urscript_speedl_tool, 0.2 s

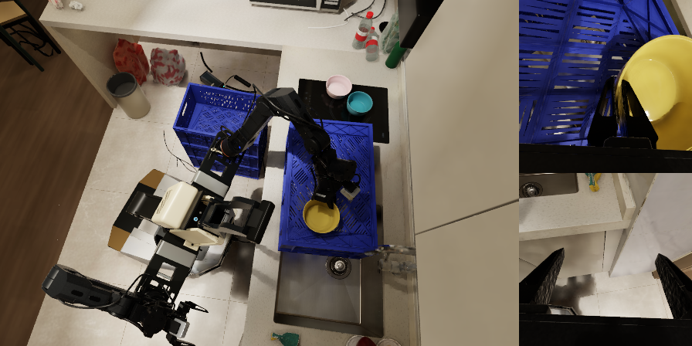R -195 1045 -119, 80 54 -28, -33 -1 -94, 95. L 241 950 251, 30 76 -57, -68 -25 -69, 4. Camera 1181, 0 93 36, 100 0 0

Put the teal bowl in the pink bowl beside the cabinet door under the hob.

speedl(in_tool([0.000, 0.000, 0.000, 0.00, 0.00, 0.00]), a=5) # right
rq_move(0) # right
speedl(in_tool([0.052, -0.015, -0.098, 0.06, -0.01, -0.06]), a=5) # left
rq_move(255) # left
